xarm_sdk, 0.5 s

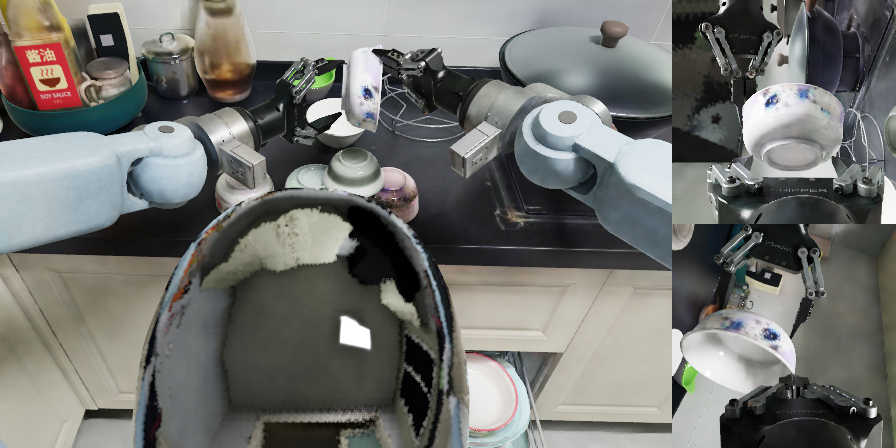R 628 -58 285, 73 68 0, -21 22 95, 4. L 629 -8 227, 71 -71 -1, 0 1 -100, 87. Camera -93 -10 631, 73 0 -69, 3 -100 2
right.set_servo_cartesian([627.6, -58.5, 284.9, 90.0, 17.7, 132.8])
right.set_gripper_position(31)
left.set_servo_cartesian([629.1, -8.3, 227.1, -90.7, 0.4, -135.0])
left.set_gripper_position(711)

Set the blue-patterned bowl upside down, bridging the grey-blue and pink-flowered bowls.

right.set_servo_cartesian([627.7, -58.6, 285.4, 89.9, 17.8, 132.8])
right.set_gripper_position(0)
left.set_servo_cartesian([629.2, -11.8, 226.2, -90.5, 0.2, -135.3])
left.set_gripper_position(288)
